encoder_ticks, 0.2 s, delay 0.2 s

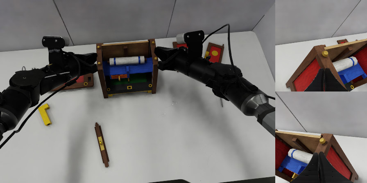R joints 15 108 -72 -82 -25 96, 490 -92 231, 69 61 -39, 44 -78 -44, 0. L joints -12 106 -76 -77 27 64, 491 107 226, 63 -59 -51, -42 -81 41, 0. Camera 156 6 760, 37 -4 -93, -9 -100 1
2222,3280,1230,1111,1767,3142,0,1917,3254,1188,1172,2359,2780,0

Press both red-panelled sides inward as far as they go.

2203,3270,1237,1096,1743,3148,0,1929,3255,1186,1169,2379,2787,0
